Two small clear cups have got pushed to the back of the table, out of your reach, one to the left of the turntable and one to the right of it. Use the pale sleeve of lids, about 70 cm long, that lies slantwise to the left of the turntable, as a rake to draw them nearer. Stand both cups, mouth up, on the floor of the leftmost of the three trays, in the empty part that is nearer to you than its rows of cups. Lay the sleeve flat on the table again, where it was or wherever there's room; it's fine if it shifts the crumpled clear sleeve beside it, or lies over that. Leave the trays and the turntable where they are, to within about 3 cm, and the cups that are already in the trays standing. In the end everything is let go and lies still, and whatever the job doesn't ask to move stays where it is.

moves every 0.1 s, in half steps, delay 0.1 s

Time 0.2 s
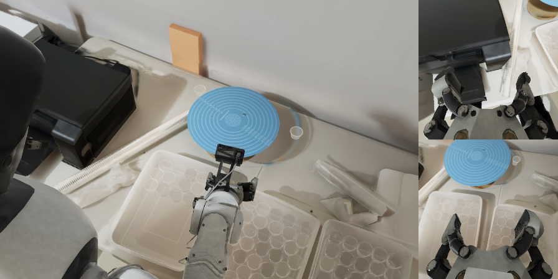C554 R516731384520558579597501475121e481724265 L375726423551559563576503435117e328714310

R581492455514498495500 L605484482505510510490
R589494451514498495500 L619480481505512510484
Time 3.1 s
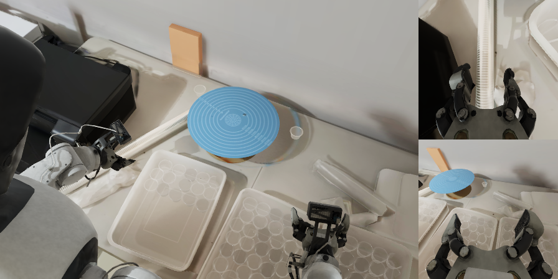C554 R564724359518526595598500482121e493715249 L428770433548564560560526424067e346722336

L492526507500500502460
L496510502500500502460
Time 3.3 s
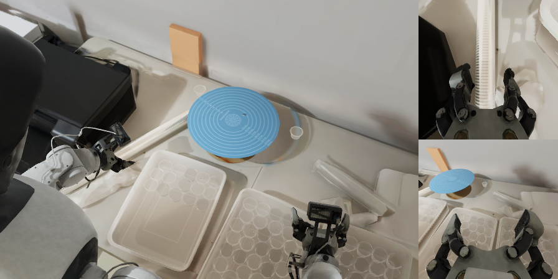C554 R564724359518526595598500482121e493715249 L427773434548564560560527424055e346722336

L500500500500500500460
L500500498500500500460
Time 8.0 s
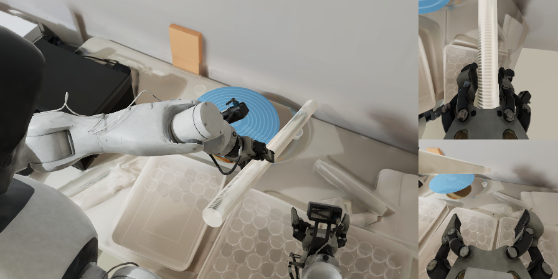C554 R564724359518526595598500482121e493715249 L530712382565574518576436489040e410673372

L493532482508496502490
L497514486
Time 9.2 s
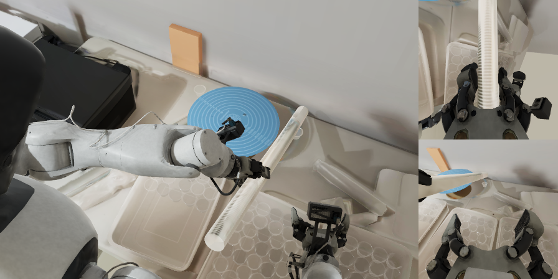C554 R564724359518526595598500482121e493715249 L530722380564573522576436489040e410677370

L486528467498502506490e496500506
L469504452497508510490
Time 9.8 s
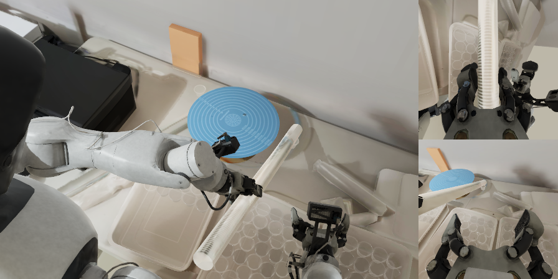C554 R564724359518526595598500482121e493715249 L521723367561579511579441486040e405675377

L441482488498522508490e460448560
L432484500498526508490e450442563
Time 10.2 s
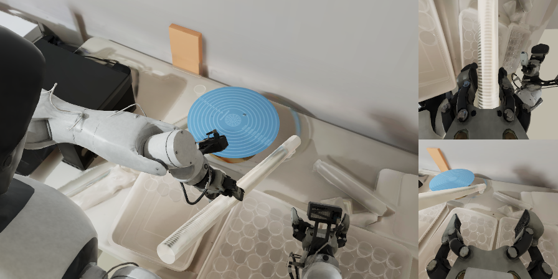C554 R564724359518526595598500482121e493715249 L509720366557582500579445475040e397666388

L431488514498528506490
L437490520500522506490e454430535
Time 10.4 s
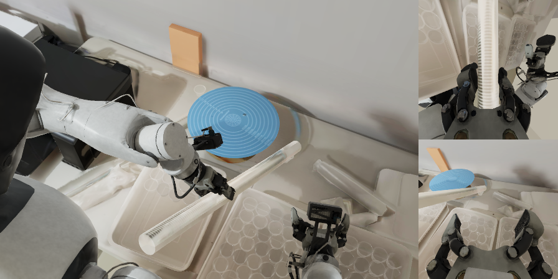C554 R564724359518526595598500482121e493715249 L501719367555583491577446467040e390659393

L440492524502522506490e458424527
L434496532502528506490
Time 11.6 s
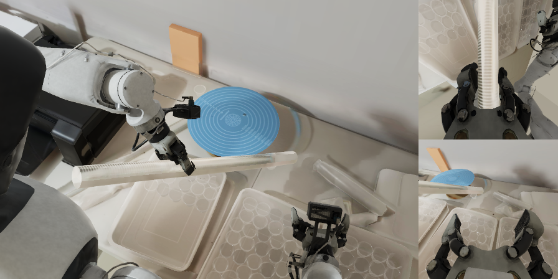C554 R564724359518526595598500482121e493715249 L482703376546586476567449446040e376635398

hold
hold
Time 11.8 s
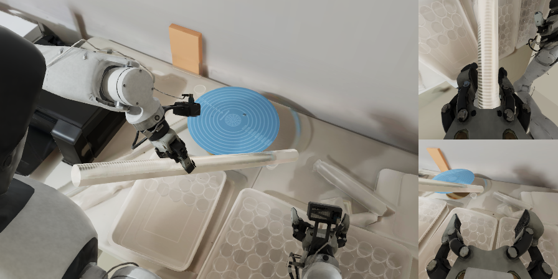C554 R564724359518526595598500482121e493715249 L482703376545586476567449446040e375635398

L490502507510500497490
L481506517518502495490
L468508524526506494490
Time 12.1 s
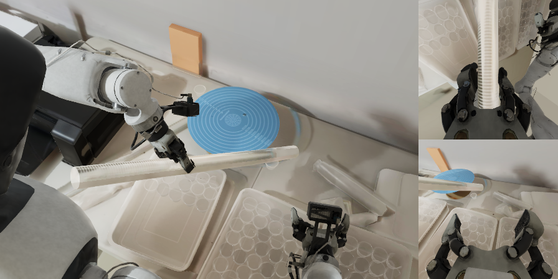C554 R564724359518526595598500482121e493715249 L480704377547586482566452442040e373634398

L462512530535508490490
L452512539539506490490
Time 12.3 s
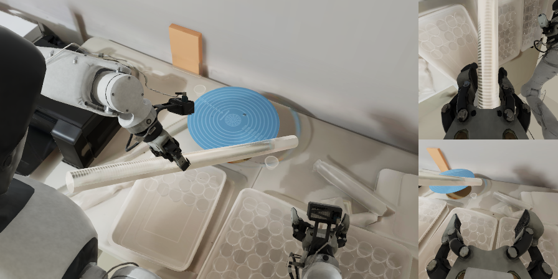C554 R564724359518526595598500482121e493715249 L477705381550586491563457435040e369633399

L443514547536504494490
L430514566532496502490
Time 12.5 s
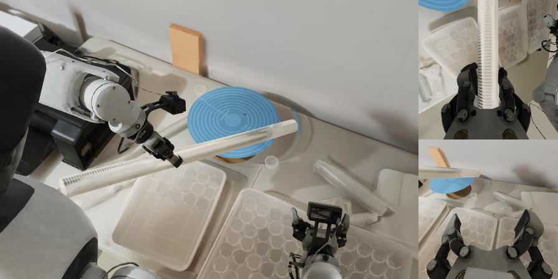C554 R564724359518526595598500482121e493715249 L472706385552585502561465429040e364631399

L421516581526490506490
L420514591521486509490
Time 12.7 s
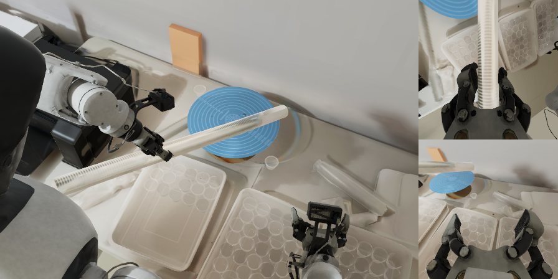C554 R564724359518526595598500482121e493715249 L464707393551585512563473428040e358629399

L420514593519482511490
L420510593517482513490
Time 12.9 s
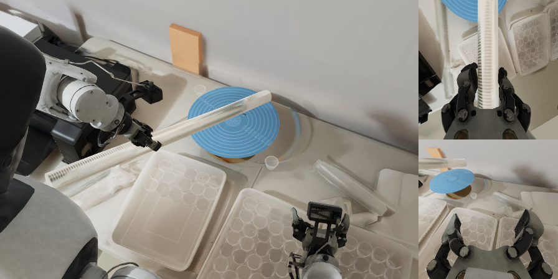C554 R564724359518526595598500482121e493715249 L456709403546586521569480430040e353628399

L420512593517484513490
L420510593517484511490
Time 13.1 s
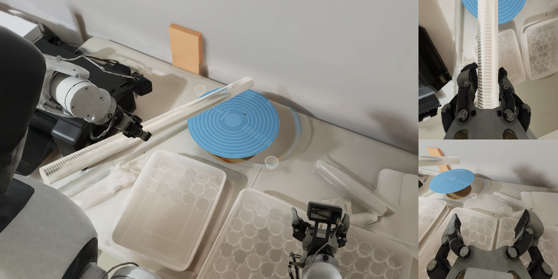C554 R564724359518526595598500482121e493715249 L448710412541587528573488433040e349626398

L418512593517482511490
L438518592503484516490
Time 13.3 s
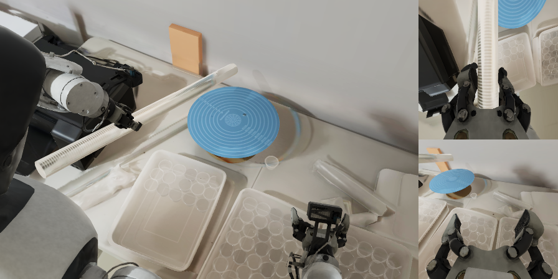C554 R564724359518526595598500482121e493715249 L440711421536586536577494437040e346625397

L458524592489486521490
L485518579485488517490
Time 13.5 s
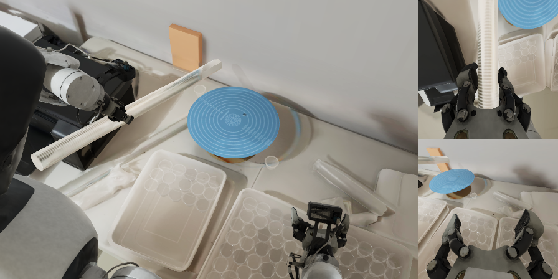C554 R564724359518526595598500482121e493715249 L436714429527590533580497440040e348625397

L498514558485492513490
L502508528490496507490
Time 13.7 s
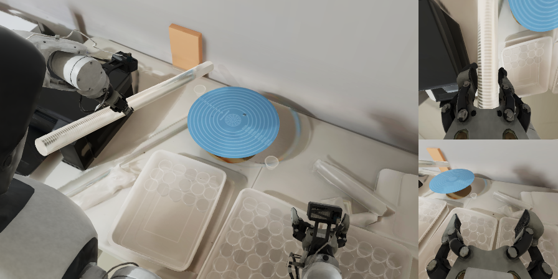C554 R564724359518526595598500482121e493715249 L436715435522593528582498442040e352624398

L499504514
L500502504
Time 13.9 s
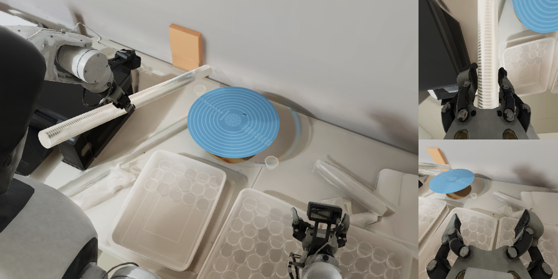C554 R564724359518526595598500482121e493715249 L436715436521594527582498443040e354625398

hold
hold
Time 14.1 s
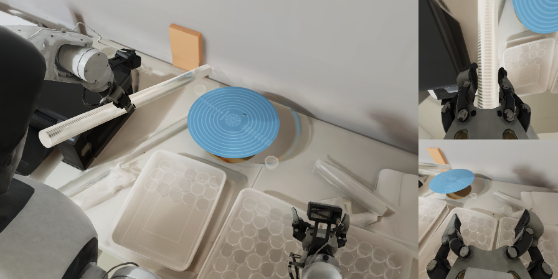C554 R564724359518526595598500482121e493715249 L436716436521594527582498443040e354625398

hold
L500518500
L500536500
L498548498
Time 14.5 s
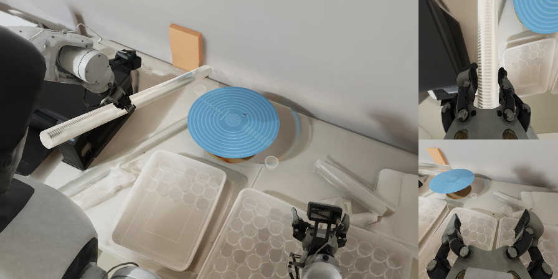C554 R564724359518526595598500482121e493715249 L436719436521594527582498443040e354626398

L498548500
L486534475498502502490
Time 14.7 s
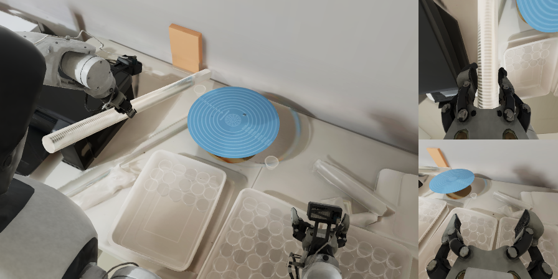C554 R564724359518526595598500482121e493715249 L436723436521594527582498443040e355628399

L471522452496502504490
L462510438496504504490
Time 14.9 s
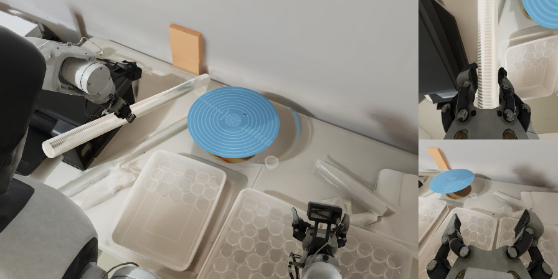C554 R564724359518526595598500482121e493715249 L433726432520594526582498443040e353629399

L458504433496504504490e452500497
L464500440e456500495
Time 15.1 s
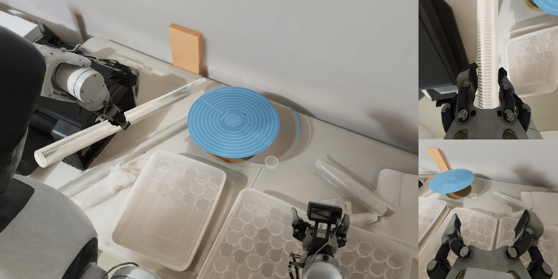C554 R564724359518526595598500482121e493715249 L429726426519595525581499442040e349629399

L466500438494502502490
L464498436494504502490
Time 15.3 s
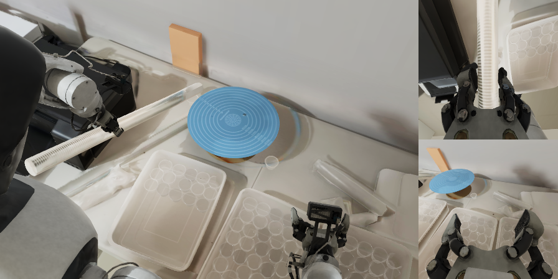C554 R564724359518526595598500482121e493715249 L426726420519595523581498442040e345629398

L464500442
L459500443496504504490
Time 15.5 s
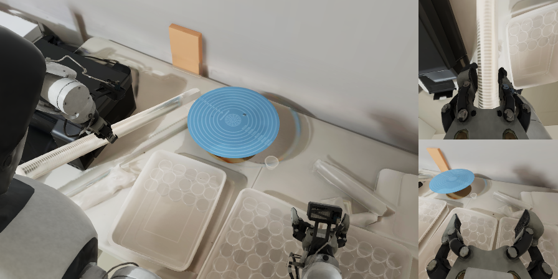C554 R564724359518526595598500482121e493715249 L422726414518596522581498441040e341628398

L454500441496504504490
L457500445496504504490
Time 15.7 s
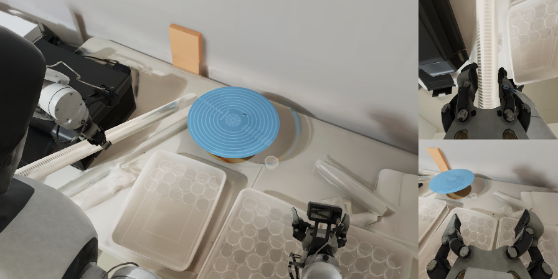C554 R564724359518526595598500482121e493715249 L418726409517596520580498440040e338628397

L455500445496506504490
L451498445496506504490
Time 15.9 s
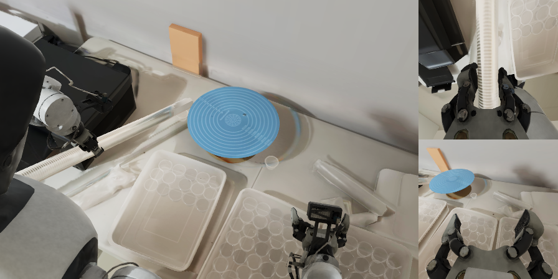C554 R564724359518526595598500482121e493715249 L414726404517597519579498438040e334627395

L453500447496506502490e467482480
L455500447498506502490e469480480
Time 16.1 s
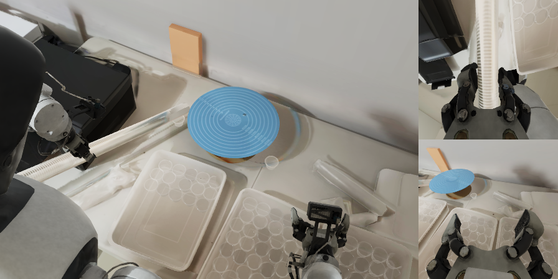C554 R564724359518526595598500482121e493715249 L409726398516597517577498437040e331626393

L451498445498506504490
L455498449496506504490
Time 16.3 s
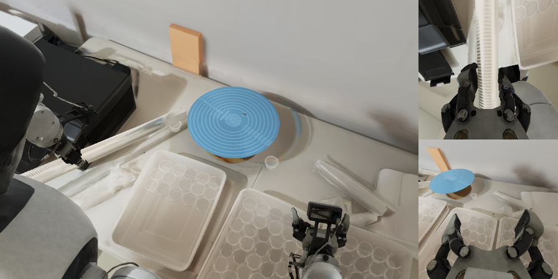C554 R564724359518526595598500482121e493715249 L405726393516597516576498435040e327625392

L474468470
L491438489
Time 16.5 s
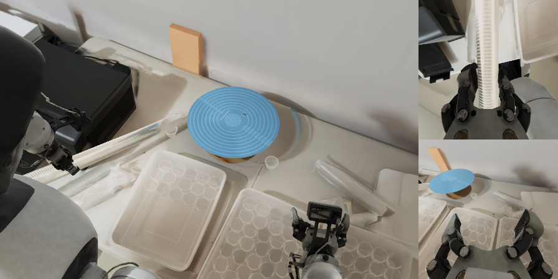C554 R564724359518526595598500482121e493715249 L401724389514598513575498434040e324623389

L502428502
L506432504
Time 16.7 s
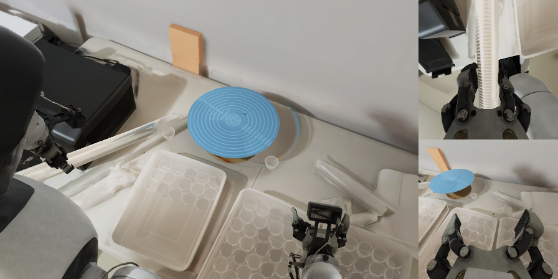C554 R564724359518526595598500482121e493715249 L401716389514598513575498434040e321620386

L504460502e495472480
L504484504e503482490
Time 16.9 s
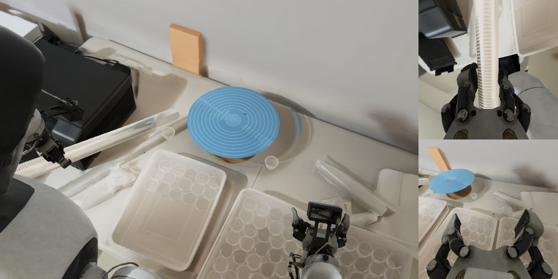C554 R564724359518526595598500482121e493715249 L401713389515598514575498434040e321618384

hold
hold
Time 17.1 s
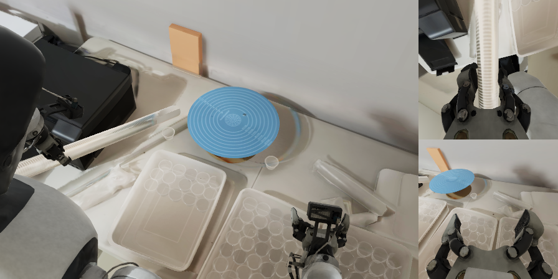C554 R564724359518526595598500482121e493715249 L401712390515598514575498434040e321617384

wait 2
L511512519506500500490
L522526537512500503490
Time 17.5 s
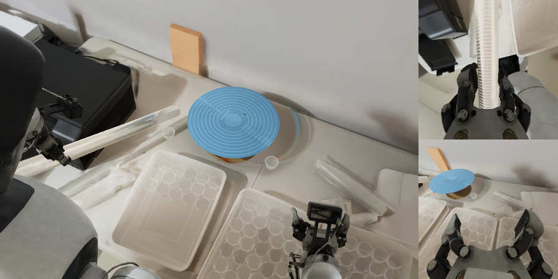C554 R564724359518526595598500482121e493715249 L402713391515598516575499434040e323617385

L532542560518498503490
L541552575520498503490
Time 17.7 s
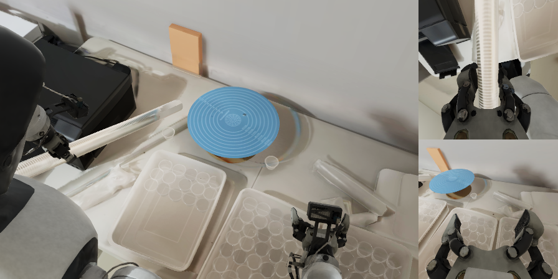C554 R564724359518526595598500482121e493715249 L405717397514596522575504434040e328617388

L545560581520496505490e590516542
L545562583522496505490e594522538
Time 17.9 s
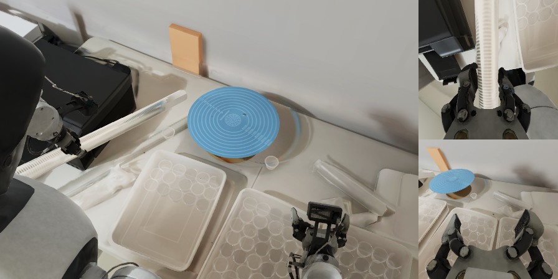C554 R564724359518526595598500482121e493715249 L410722405513595530576510436040e336619392

L541566581522498503490
L537570578520498503490
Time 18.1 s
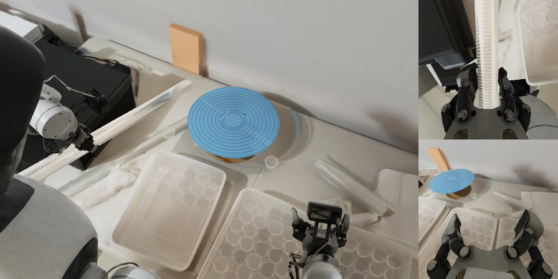C554 R564724359518526595598500482121e493715249 L415728414512592538576516437040e345622396

L530580572520496501490
L524588568518498499490
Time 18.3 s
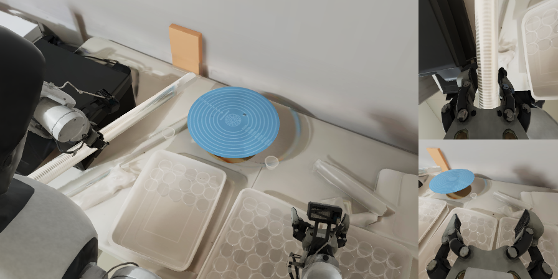C554 R564724359518526595598500482121e493715249 L418735422512588545577521439040e351628399

L513602551514500497490e547572521
L505606546512500495490e537578516
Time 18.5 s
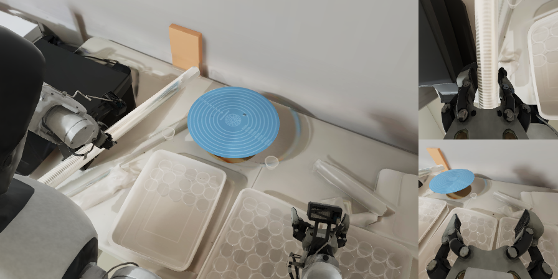C554 R564724359518526595598500482121e493715249 L421744428514585550577523440040e356635401

L496608538510500495490
L494606536510498493490
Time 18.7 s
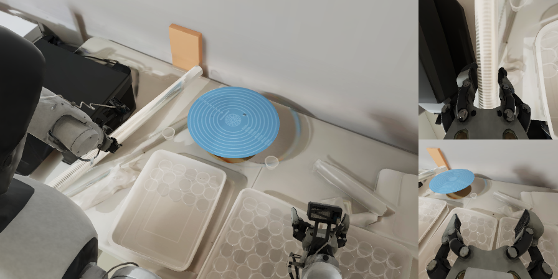C554 R564724359518526595598500482121e493715249 L421754432516583554577523441040e358643402

L491588521506498496490
L487570511
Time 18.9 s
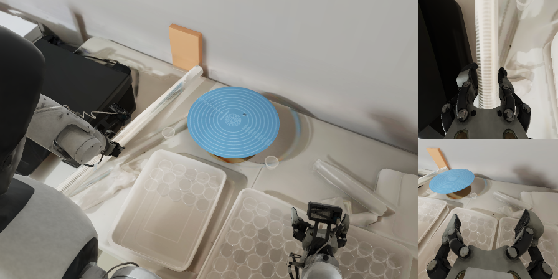C554 R564724359518526595598500482121e493715249 L420764434517581556578524442040e360650403

L494548508
L494542506e520520497
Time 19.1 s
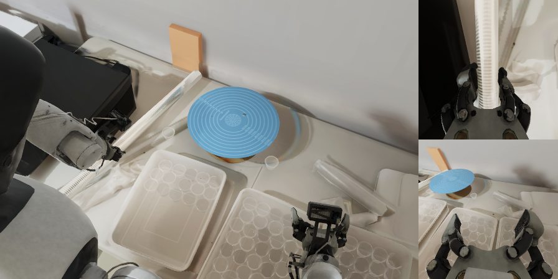C554 R564724359518526595598500482121e493715249 L420769435517581556578524442040e361654403

L496524502e516508499
L496508504
